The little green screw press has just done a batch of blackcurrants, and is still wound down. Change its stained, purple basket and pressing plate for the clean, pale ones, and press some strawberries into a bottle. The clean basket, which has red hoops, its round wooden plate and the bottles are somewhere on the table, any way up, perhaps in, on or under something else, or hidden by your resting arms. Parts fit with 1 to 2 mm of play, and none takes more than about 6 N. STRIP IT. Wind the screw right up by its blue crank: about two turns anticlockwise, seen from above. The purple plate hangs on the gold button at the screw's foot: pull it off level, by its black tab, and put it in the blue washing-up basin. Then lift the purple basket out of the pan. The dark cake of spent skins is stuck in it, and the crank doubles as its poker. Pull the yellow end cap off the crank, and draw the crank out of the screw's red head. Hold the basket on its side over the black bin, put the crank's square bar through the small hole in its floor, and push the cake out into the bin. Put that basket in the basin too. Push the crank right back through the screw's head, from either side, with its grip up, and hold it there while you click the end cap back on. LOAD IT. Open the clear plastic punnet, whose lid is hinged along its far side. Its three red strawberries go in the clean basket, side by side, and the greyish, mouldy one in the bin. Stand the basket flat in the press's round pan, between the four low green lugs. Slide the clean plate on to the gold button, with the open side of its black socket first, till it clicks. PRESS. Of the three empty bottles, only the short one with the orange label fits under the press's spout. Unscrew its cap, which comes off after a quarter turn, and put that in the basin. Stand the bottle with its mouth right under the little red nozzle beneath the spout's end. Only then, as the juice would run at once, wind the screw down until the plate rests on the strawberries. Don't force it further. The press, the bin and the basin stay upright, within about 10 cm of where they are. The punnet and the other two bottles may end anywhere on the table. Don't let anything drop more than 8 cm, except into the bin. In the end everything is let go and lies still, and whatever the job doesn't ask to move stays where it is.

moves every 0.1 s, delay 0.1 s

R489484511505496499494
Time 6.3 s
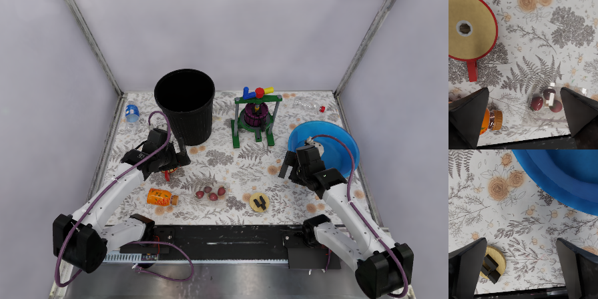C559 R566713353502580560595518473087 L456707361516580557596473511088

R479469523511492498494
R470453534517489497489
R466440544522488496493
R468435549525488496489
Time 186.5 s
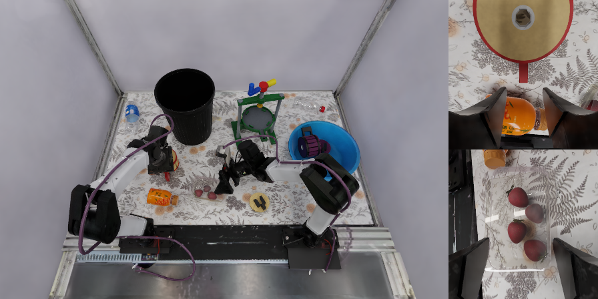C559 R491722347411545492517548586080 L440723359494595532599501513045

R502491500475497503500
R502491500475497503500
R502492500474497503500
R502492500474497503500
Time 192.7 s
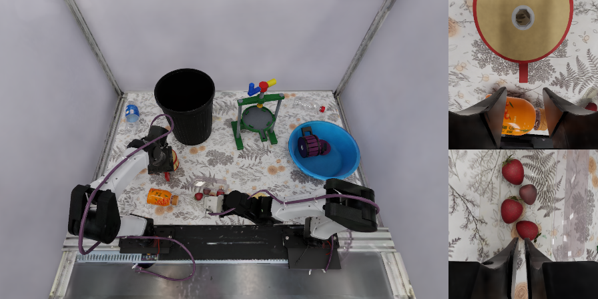C559 R494725333430556544512448585010 L440723359494595532599501513045

R497494503502501502500
R499498501
hold
hold
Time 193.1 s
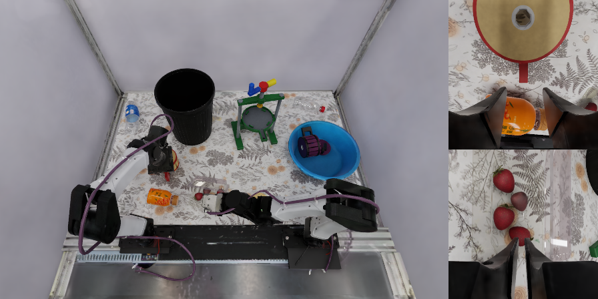C559 R493723334429553547514446583010 L440723359494595532599501513045

hold
hold
R501502499
R501502499
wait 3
R501506503504500499518
R501510507509500498518
R501512510511500498529
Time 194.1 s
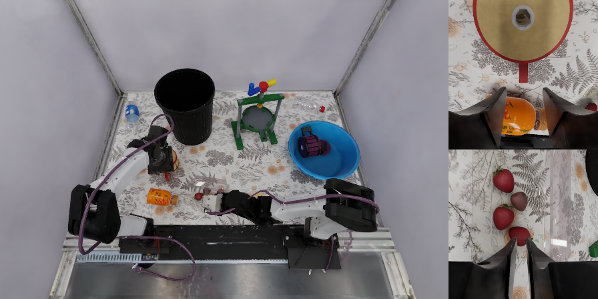C559 R492724334429553547514445582026 L440723359495595532599501513045

R504512511511501498517
R505506511507501499519
R505500510504501501509
R505498509500501501513
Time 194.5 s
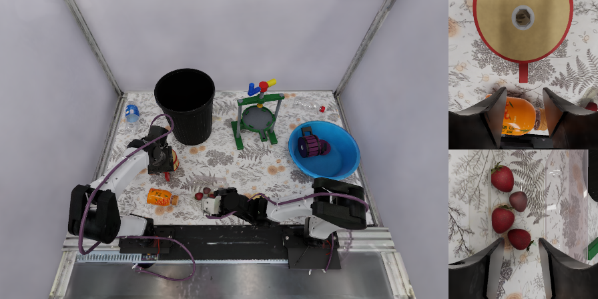C559 R492727336430551550511439578049 L440723359495595532599501513045

R506499509498501501508
R506499509496501501513
R505498507495500501509
R504498506495500501514
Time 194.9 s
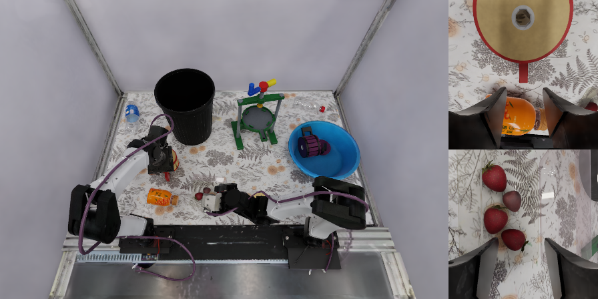C559 R493726339430551550513440579064 L440723359495595532599501513045

R504498505494500501508
R503498505494500501513
R504498504493500500508
R504498504493500500514
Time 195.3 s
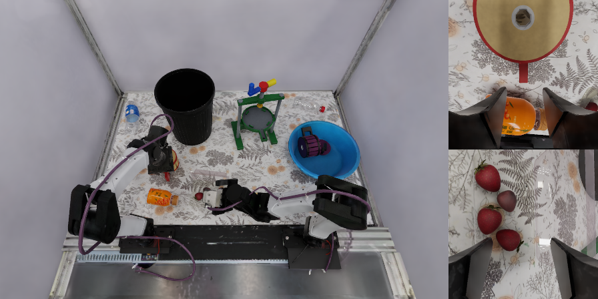C559 R493725341429552548513443581078 L440723359495595532599501513045

R504498503492500500508
R503498502494500501506
R503499500495500501500
R502499498496501501500
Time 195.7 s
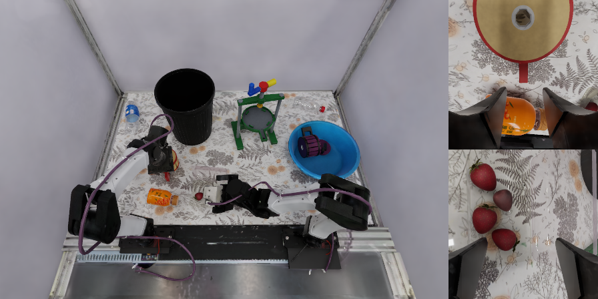C559 R493725342429554546512446583086 L440723359495595532599501513045

R502499499497501501500
R503499499497501501500
R503499499497501501500
R503499499497501501500
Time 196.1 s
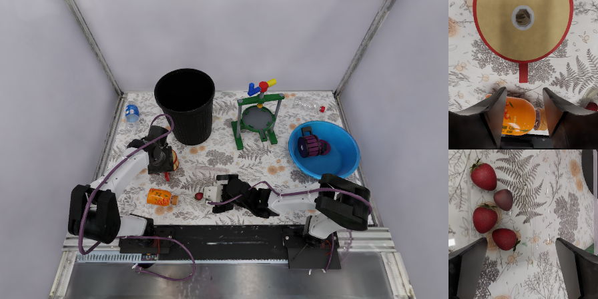C559 R493725342429554545513447584086 L440723359495595532599501513045

R502499500
hold
hold
hold
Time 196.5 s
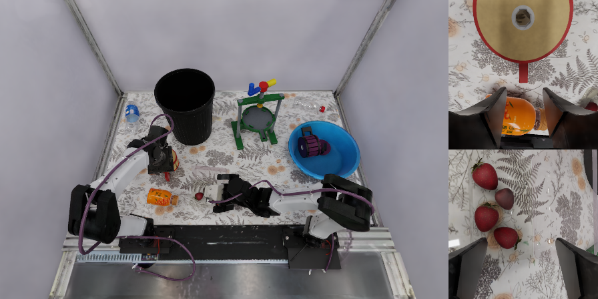C559 R494725342429555544514449585086 L440723359495595532599501513045

hold
R500494495501500500460 L500511501
R500489489501500500460 L500521502499500500500
R507481488501500500464 L500525502
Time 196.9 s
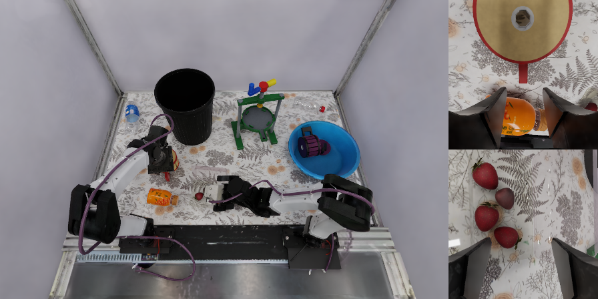C559 R494724342429555545514449585048 L441723360495594534599501513045

R513477490501501500491 L499527497
R517479494501501499494 L498522495
R514489496 L498515496
R514498497500501496500 L498514496
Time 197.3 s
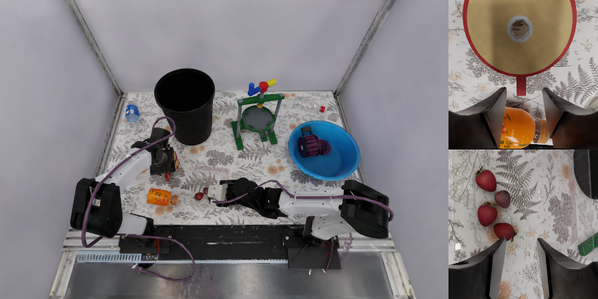C559 R497715339426551545515448584040 L441728361495594533599501513045

R513502497499501495500 L498514494
R513499498500501496500 L497515493497500501500
R512496499 L497515492497500501500
R511497500 L497514492497500501500
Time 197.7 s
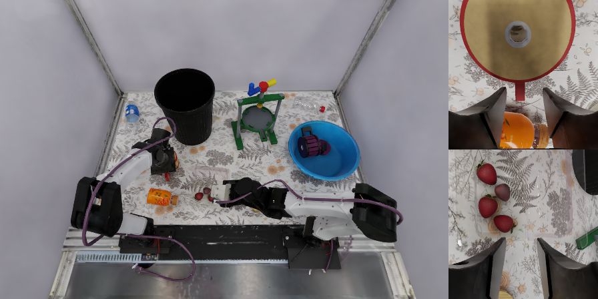C559 R500713338427553544514449585040 L441729362495594534599501513045

R510499500 L497514492497500501500
R510500500500500497500 L497514492497500501500
R509500499 L497514491497500501500
R507501500 L497513491497500501500
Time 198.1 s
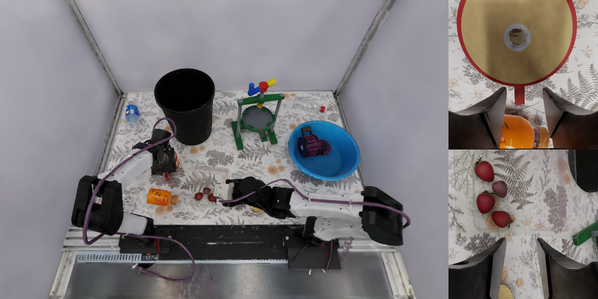C559 R502712338428553545515449585040 L441730362495594534599501513045

R504503499 L497511491497500500500
R502504499 L497510491497500500500
R501504500 L497510491496500501500
R501504500 L496510490496500501500
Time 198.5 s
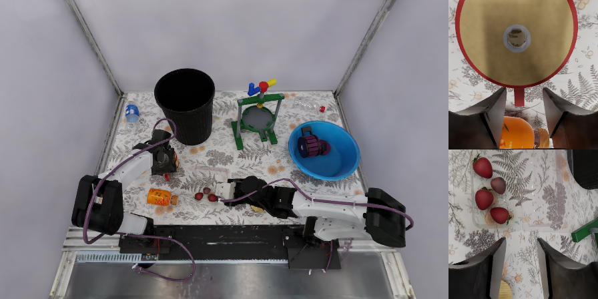C559 R503711338429553545515449585040 L441731362495594534599501513045

R500503500 L497508491496500501500
R500503500 L497505494
R500503500 L498502498
R500503500
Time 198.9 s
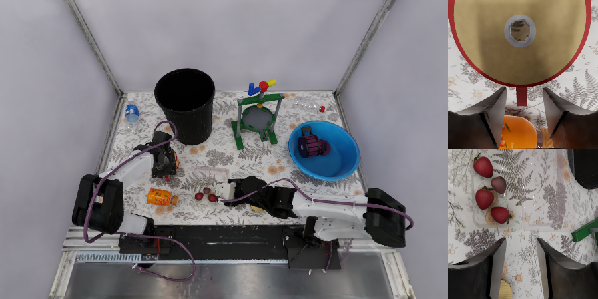C559 R503711338429554545515449585040 L441733360494595532599502513045

R500502500
R500503500
R500502500
L500500499500499500460
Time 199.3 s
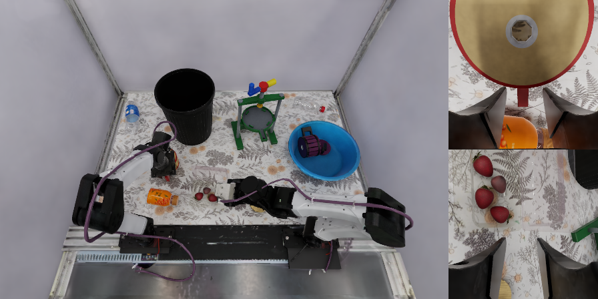C559 R503712338429554545514448584040 L440733360494595531599502513045

L500500499500500500460
L500500499500500500468
L500500499500500500490
L500500499500500500490
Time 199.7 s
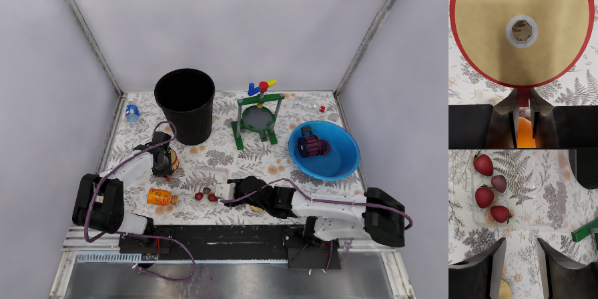C559 R503712338429554545514448584040 L440733360494595531599502513012

L500500499500499500490
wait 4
R502492503494501506500 L500490499
R504484506489501512500 L500480499
R506478508486501515500 L500466496
R504474505484500518500 L501452495
R500478499485498516500 L503447498503500499490
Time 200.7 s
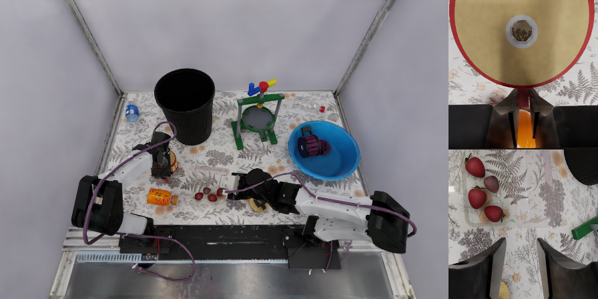C559 R506708342425550543522457588040 L439730356493596527599503513012

R498479497484497516500 L508442501507500495490
R498477498483497517500 L512443499508501492490
R498476498485498516500 L513450498508500491490
R498470500484498519500 L520451500512501486490
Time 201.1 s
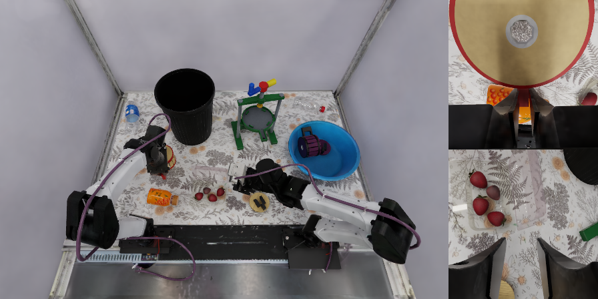C559 R508705345420546537528473592040 L440716355497595532599499513012

R498467499483497520500 L525452503515501482490
R500464502481498523504 L531451505518502478490
R499461503481498524500 L534448508520502475490
R497458502481497526505 L537447510521502474490
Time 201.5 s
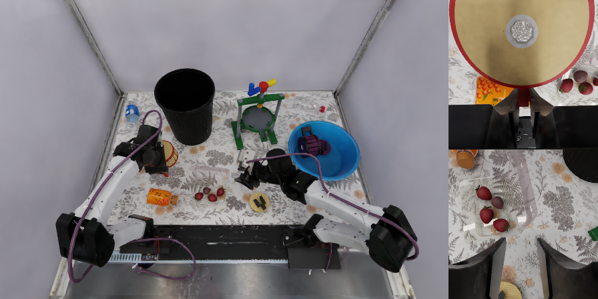C559 R511699348414539533533495594043 L445707353511590542598482512012

R496456502482496526500 L538447513522503473490
R497454502482496527500 L540448515523503472490
R497455503482496526500 L541449516524503472490
R498456503482496526500 L542452515524503472490
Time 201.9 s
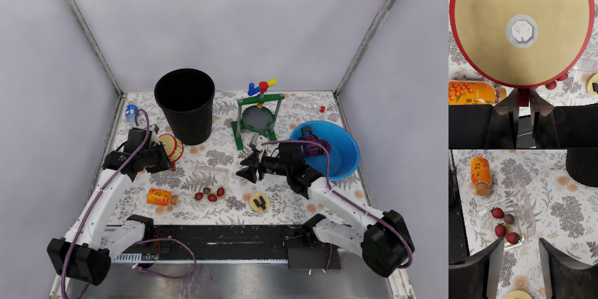C559 R513691351407524529534519592045 L453696354530577556591460507012

R499458503482496525500 L543453514523503472490
R501458504482496525500 L543450516524503471490
R502460504482496525500 L542447517525503471490
R503463503481496524500 L542445517526503470490
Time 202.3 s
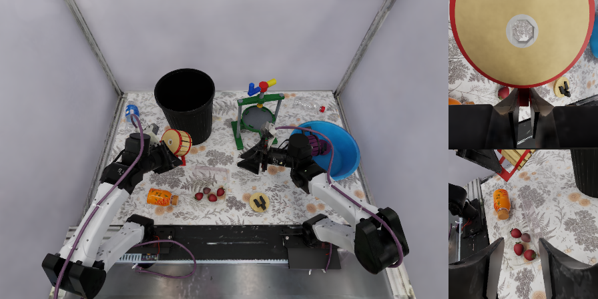C559 R514681355404508527528542586045 L463690355545560566580441499012

R504465502481497524500 L542442516527503470490
R505467502480497523505 L541439516528503470490
R507466503480498523505 L540436515528502469490
R507466504481498523500 L538434516529501469490
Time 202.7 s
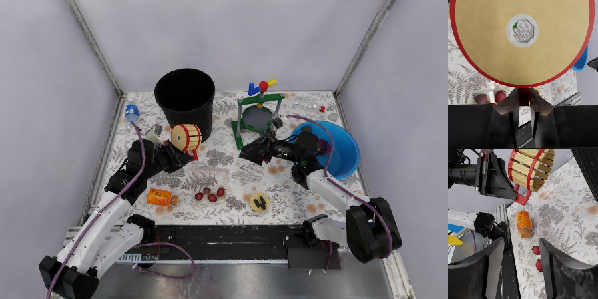C559 R515673358404493526516562577049 L474685356559539571565425487012

R508466504481499523500 L536431515529500468490
R506466505481499523500 L534428515530499468490
R505465507480500523500 L533426514530498467490
R496467510484501519500 L529428512529498468490
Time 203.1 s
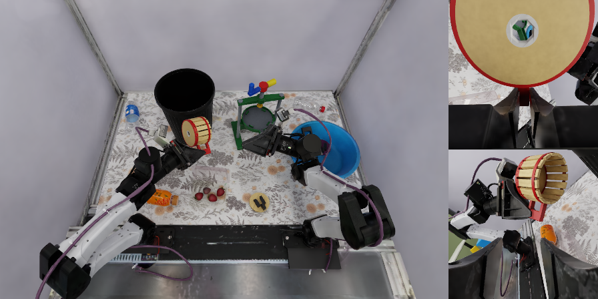C559 R517665360406480527502577564049 L485678359566514574548416473012

R489470512488502515500 L523430510527498470490
R485472512493502512500 L516431507525497472490
R486476509496502509500 L508435504522497476490
R493483507498503507500 L506440501520498478490
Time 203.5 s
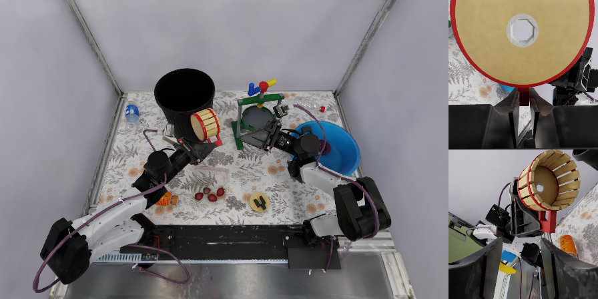C559 R513660363408473530494583556049 L492671362566492575533414462012

R498488506499503505500 L505446499518499480490
R499490505499503504500 L506453499516499482490
R499491504500503504500 L506459497514499484490
R499491504500502503500 L505459496514499485490
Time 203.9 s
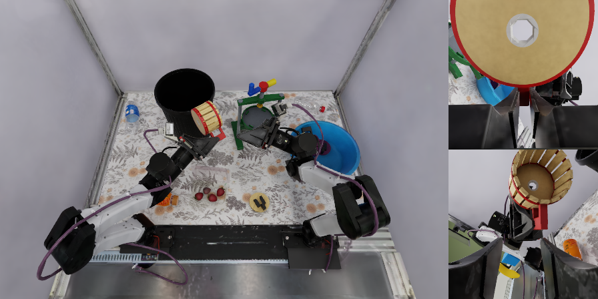C559 R513660364409472531493584554049 L495666363564480574525414455012

R499491503500502503500 L503459496514499485490
R499492502500502503500 L503461497513499485490
R499494501 L501464496512500487490
R500497500 L499466495510500489490
